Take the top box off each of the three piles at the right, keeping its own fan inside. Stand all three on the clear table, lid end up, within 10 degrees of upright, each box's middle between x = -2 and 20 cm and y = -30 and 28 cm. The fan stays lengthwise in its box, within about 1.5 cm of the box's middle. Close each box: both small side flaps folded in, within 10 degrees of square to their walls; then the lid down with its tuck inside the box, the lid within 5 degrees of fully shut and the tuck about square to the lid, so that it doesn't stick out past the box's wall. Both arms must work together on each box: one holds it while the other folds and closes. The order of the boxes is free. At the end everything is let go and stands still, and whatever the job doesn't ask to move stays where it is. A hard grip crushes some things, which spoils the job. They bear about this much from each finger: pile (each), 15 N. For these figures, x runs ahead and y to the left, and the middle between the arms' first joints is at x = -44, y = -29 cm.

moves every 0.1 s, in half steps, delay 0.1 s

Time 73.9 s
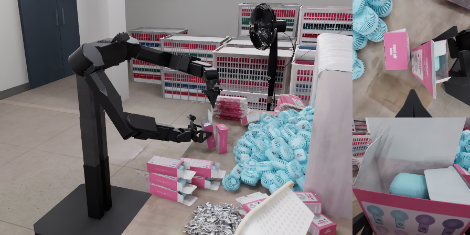C520 R546688717593500537537500407078e452652652 L552659724508593464401502483000e511606809

L506526520500494503500
L499512516
L483506509
L473502496
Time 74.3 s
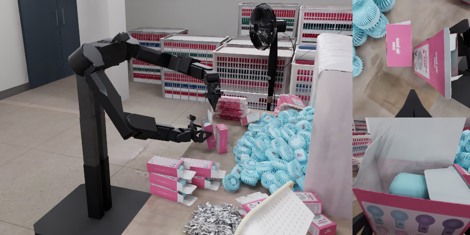C520 R546688717593500537537500407078e452652652 L553664727508593464402501480000e510608811

L472498489
L482496493
L487498499
L489498497
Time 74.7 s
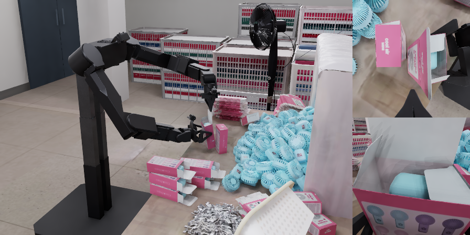C520 R546688717593500537537500407078e452652652 L548664726508593463402501481000e509609812

L484498496
L484498496
L486498497
L490500499
